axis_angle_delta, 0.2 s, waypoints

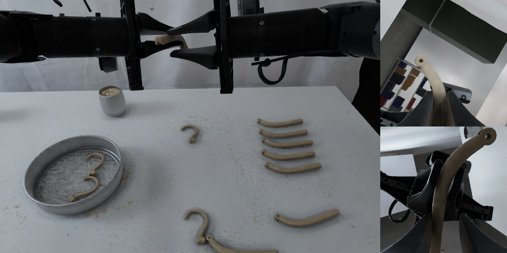R 387 -5 333, 24 96 -17, -18 -12 -98, 28. L 430 5 323, 35 -92 -15, 50 5 87, 12. Camera 2 -16 485, 77 -1 -64, -2 -100 -1

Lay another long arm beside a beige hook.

right position: 0.0 -2.7 -0.3; rotation: -0.76 -0.65 0.01 3.4; gripper: 3.0
left position: -1.1 2.0 -0.1; rotation: 0.20 -0.94 -0.27 1.8; gripper: 0.0
